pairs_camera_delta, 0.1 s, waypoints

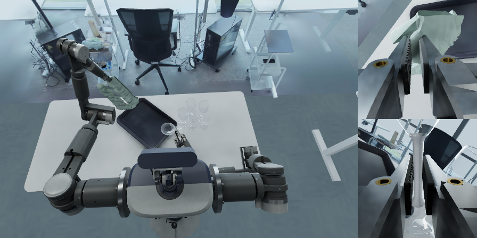R -24 78 1292, -43 -81 40, 80 -55 -26, 8. L -390 -223 1046, 13 16 98, 72 66 -21, 8. Camera 1313, 0 -48 -88

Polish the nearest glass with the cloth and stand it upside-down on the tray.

R: position x=-54 y=-58 z=-39 rotation rx=+11.7 ry=+10.1 rz=-5.2 grip=-8 | L: position x=+0 y=+0 z=+0 rotation rx=-0.1 ry=-0.1 rz=+0.1 grip=-8
